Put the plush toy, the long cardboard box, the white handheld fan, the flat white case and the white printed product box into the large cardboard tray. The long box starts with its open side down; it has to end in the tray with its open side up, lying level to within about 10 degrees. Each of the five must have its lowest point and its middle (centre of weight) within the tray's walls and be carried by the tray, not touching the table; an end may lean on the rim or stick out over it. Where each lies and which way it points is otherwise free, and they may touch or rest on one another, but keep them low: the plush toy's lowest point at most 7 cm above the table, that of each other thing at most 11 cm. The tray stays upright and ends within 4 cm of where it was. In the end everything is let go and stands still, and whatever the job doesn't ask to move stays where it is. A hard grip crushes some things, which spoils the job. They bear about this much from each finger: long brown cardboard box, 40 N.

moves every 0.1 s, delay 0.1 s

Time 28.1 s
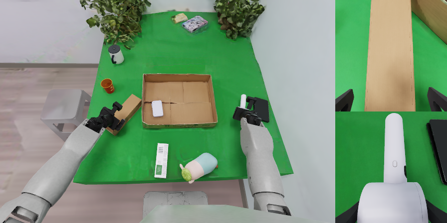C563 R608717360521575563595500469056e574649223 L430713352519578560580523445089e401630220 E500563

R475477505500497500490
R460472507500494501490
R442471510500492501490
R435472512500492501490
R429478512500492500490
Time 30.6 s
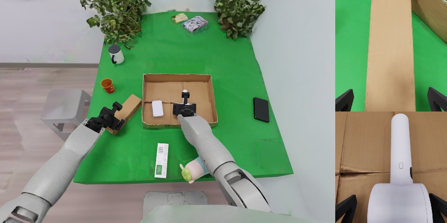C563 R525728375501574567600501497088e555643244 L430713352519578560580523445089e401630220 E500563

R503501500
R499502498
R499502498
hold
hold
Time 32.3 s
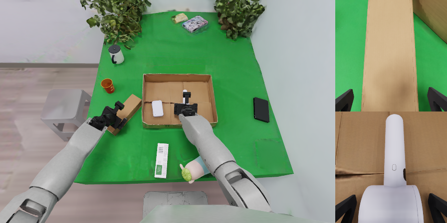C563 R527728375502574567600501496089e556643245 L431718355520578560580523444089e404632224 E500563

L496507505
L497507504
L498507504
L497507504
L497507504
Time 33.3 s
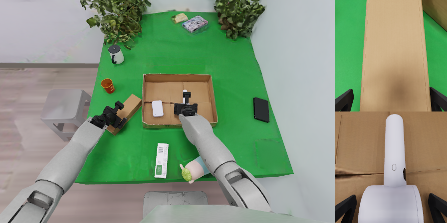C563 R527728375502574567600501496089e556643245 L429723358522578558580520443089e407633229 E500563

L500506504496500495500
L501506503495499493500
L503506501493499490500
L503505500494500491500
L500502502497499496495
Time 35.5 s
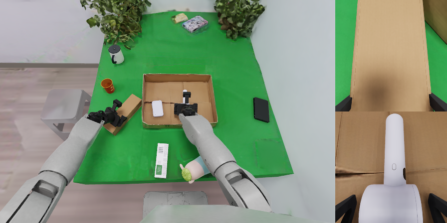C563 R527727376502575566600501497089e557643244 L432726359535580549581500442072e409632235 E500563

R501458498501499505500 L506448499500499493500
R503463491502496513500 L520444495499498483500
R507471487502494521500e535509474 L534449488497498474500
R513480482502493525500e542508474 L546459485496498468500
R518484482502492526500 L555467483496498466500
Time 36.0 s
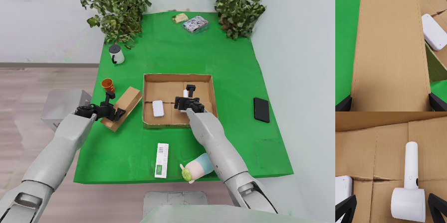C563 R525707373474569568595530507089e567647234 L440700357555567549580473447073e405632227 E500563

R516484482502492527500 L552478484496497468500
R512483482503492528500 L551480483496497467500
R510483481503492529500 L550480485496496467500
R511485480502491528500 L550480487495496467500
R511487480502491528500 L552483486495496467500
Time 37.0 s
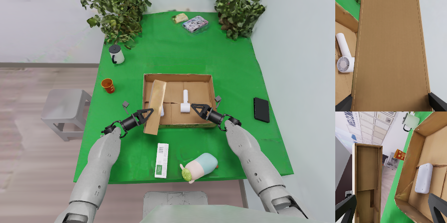C563 R533690354415501553521592532089e588647225 L484684345583495555518409464073e437646215 E500563

R511479476501495516500 L570485493499498483500
R511478471501498509500 L564487497500500492500
R499481478501499503500 L543489505
R489491488 L525488509
R482495502 L508492509
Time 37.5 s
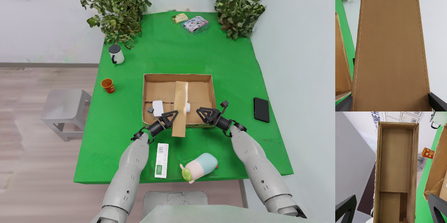C563 R537681344414483548500594534089e590647219 L513682342580481557501405468073e457649212 E500563

R478490509 L503493505
R484493508 L501496501
R493495504 L501496500
R499498501 L501497500
L501498500
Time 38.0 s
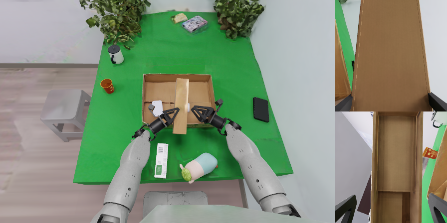C563 R531678346414482547499594534089e586648220 L514680344580481557501406467073e458649214 E500563

hold
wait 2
R497501501500501500500
R494501503499502501500
R492500503
R490499503499502502500
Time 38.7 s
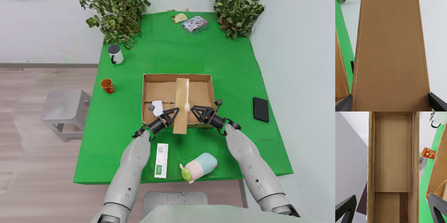C563 R530679347414483548500594533089e586648220 L514680344580480557501406466073e458649214 E500563

R492500503499503502500
R492500503500503502500
R493501502500503502500
R493501503
R493499503e499500502
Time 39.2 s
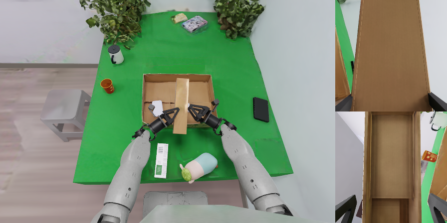C563 R526679348416482551500594533089e582648220 L514680344580480557501406466073e458649214 E500563

R493498504e501499504
R493498504
R495497506
R494496506
R493496506
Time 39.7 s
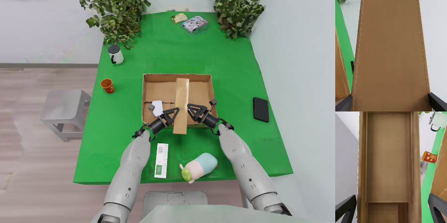C563 R524679349417482552500595532089e581648221 L514680344580480557501406466073e458649214 E500563

R493497504
R493497504
R493497504
R492498505
R491496505
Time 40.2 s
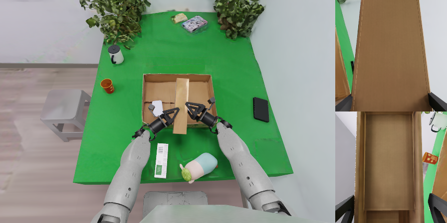C563 R522678351417482553500595532089e579648222 L514680344580480557501406466073e458649214 E500563

R491497505
R491496505
R492497505
R493497504
R495498502500500500495
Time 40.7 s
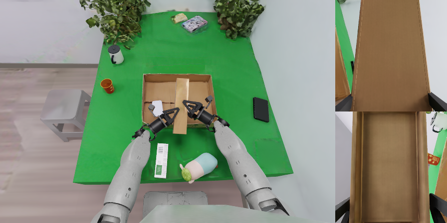C563 R518678353417482553499595532089e577648224 L514680344580480557501406466073e458649214 E500563

R497499501500500500495
R498499501500500500492
R498499500500499500492
R498499500500499500492
R499498501500500500492
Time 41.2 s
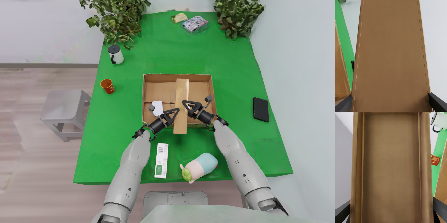C563 R518678353417482553500595532079e577648224 L514680344580480557501406467073e458649214 E500563

R499498501500500500495
R500500501500500500495
R500500500500500500506
hold
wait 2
L500499500500500500517
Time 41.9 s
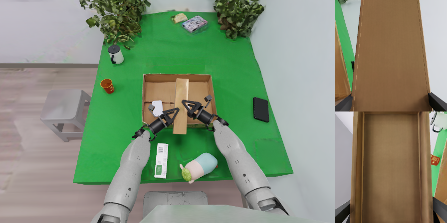C563 R518678353417482553500595532078e577648225 L514680344580480557501406467073e458649214 E500563

L500499500500500500517
L500500500500500500512
hold
hold
hold
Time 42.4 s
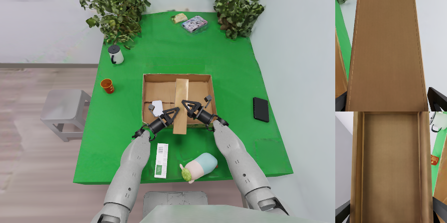C563 R518678354417483553500595532078e577648225 L514680344580480557500406466089e458649213 E500563

hold
L493502495
L486504490
L472508479500500501500
L457513470499499502500
R507502503500501498500 L457515465500498511500
R515503506500501497500 L467516463500498520500
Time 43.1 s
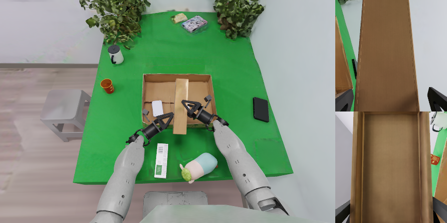C563 R517678353417482553500595532078e578648225 L505682337580481558503406466089e453649206 E500563

R524504512500502489500 L480513464500497528500
R533505519500504481500 L485511466500496531500
R535502524501506475500 L489509466501495531500
R530500524502507473500 L490509466500495531500
R523501522501508472500 L492511466498494531500
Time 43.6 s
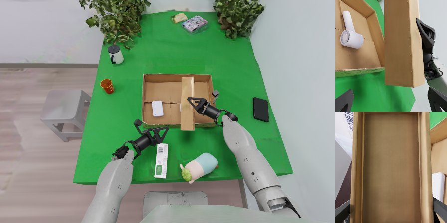C563 R531682362420512559535589529078e584647226 L495689320572526564555423469089e443644183 E500563

R521502522500509472500 L494510466498494531500e504486458
R519503522499509472500 L497510466496494530500e510487462
R518504523498509472500 L498510467494493530500
R516505524496509473500 L502510468492494529500
R515506524494509474500 L501509470491494528500
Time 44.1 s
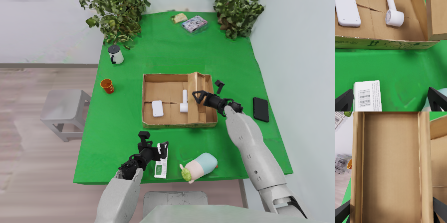C563 R541687372445547569576563518078e585647228 L491696306542561567590459482089e445638167 E500563

R511507524492509474500 L499512470490494527500
R508508523491509475500 L501514469490495526500
R501502516495505486500e487496521 L503509481494498514500e510498495
R495497508499501497500e497498510 L503503493498499503500e492500502
R499498502e502499502 L496500501e480501506
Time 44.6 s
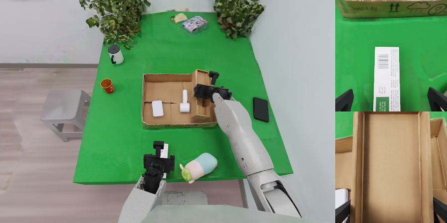C563 R545690381475571566595532501078e578645238 L493701293510581558599493492089e454636160 E500563

R506503499e502500499 L492500503e478502508
R505502499e502500499 L497499502e479501509
R504502499e502500499 Le480501508
R507509506495503490500 L498515487496500504500
R505508507495503490500e492497513 L498514488496500504500e488500504
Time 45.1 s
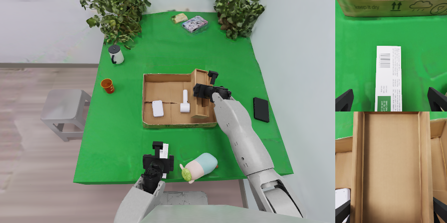C563 R547691381478572566596530500078e579645239 L491702293508581558600495492089e446637163 E500563

R500501506498501496500e495497510 L501509492497500502500e483500507
R491492504e498499503 L502502497e478500510
R497497502e499500501 L496500502e476500511
R498499501e499500501 L495500502e477500512
R503507507495503490500 L499515487497500504500
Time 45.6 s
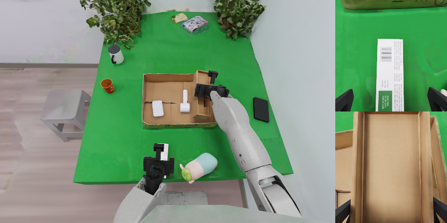C563 R549693382484576564597523497078e577644243 L491704291506583556600497493089e441637165 E500563

R508519515490505483500 L500524485496500504500
R505525521487504482500 L501527490496499502500
R500531520491502491500 L502516496
R501538515494501496500e497484535 L502505499e491501507
R501540507497500499500e503488523 Le488500507
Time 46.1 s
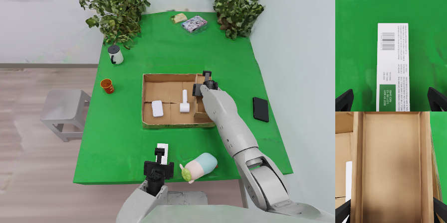C563 R549707390503585552599502490078e569639256 L491713287503585552600501493089e439637167 E500563

R508539501
R510532500 L496500501
R505526500 L497500500
R500515503
R498509504
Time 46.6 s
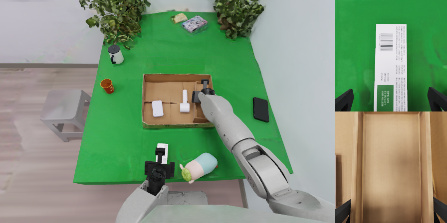C563 R553724388506587549599500488078e569636262 L491713287503585552600501493089e437637168 E500563

R498505502500499500514
R498503500499499500512 Le492500504
R499502499499500500509 Le492500504
L498499502
L498499502
